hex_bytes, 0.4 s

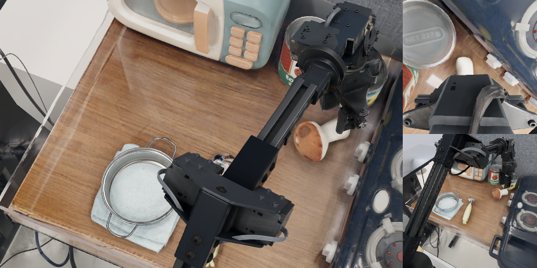R 171 711 343, 8 97 -22, 35 -24 -90, 32. Camera 770, 0 91 40, 100 0 0

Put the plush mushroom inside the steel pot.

7FA80280B87F80C8115C4
